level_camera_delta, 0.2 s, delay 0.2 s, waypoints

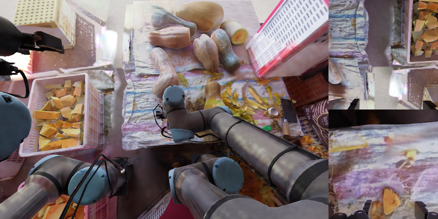R 49 750 207, 0 100 0, -100 0 0, 64. L -322 329 287, -4 87 49, -100 0 -7, 88. Camera 800, 3 94 33, 100 -3 0

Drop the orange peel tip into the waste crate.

R500536500500501500499
